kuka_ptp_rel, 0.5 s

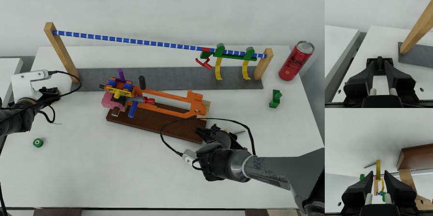R joints 51 101 -39 -67 46 -47, 289 -176 47, 62 -31 -72, 47 88 3, 26. L joints 13 106 -42 9 -21 -10, 424 399 57, 77 18 -62, 22 -98 -1, 25. Camera -4 -7 705, 50 2 -87, 1 -100 -1

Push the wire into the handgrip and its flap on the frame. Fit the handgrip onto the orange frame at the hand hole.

R: PTP_REL {A1 0.02, A2 -0.09, A3 0.00, A4 0.09, A5 0.02, A6 -0.10}
R: GRIP(27.0)
L: PTP_REL {A1 0.16, A2 0.08, A3 -0.18, A4 0.06, A5 0.65, A6 0.45}
L: GRIP(25.6)
